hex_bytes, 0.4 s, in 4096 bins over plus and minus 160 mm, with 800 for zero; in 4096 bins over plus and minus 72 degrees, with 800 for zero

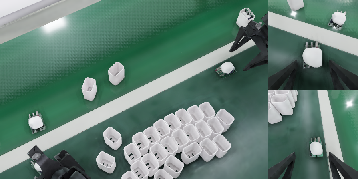R 288 854 538, -63 71 -31, -42 2 91, 64. L -212 899 244, -54 71 46, 64 -1 77, 61. Camera 915, 0 89 46, 100 0 0

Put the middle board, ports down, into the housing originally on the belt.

7A57F58758588167A55D07F27F8806800800800613
